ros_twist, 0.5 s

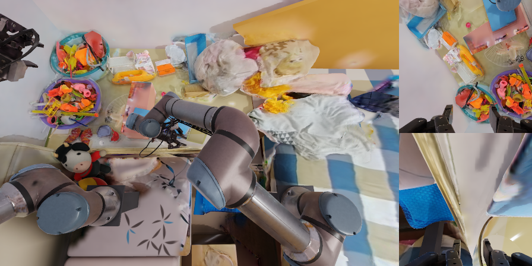R 318 90 75, -13 -73 -67, 98 -18 2, 34. L 408 454 606, 64 13 -76, -70 52 -49, 53. Camera 73 16 942, 32 -1 -95, 0 -100 1

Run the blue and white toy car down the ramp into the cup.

right_twist: {linear: {x: 0.004, y: 0.035, z: 0.011}, angular: {x: 0.00, y: 0.00, z: 0.00}}
right_gripper: {position: 0.034}
left_twist: {linear: {x: 0.000, y: 0.000, z: 0.000}, angular: {x: 0.00, y: 0.00, z: 0.00}}
left_gripper: {position: 0.053}
